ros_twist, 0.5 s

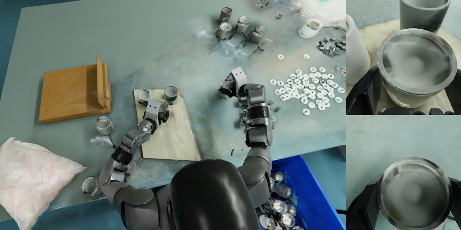R 416 -270 47, 67 26 -69, 35 -94 -1, 62. L 361 41 43, 70 -48 -52, -56 -83 2, 62. Camera 30 54 712, 40 -8 -91, -20 -98 0

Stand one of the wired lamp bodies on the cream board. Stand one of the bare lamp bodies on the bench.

right_twist: {linear: {x: -0.008, y: 0.013, z: 0.041}, angular: {x: 0.00, y: 0.00, z: 0.01}}
right_gripper: {position: 0.021}
left_twist: {linear: {x: 0.000, y: 0.012, z: 0.055}, angular: {x: 0.01, y: -0.01, z: 0.01}}
left_gripper: {position: 0.021}
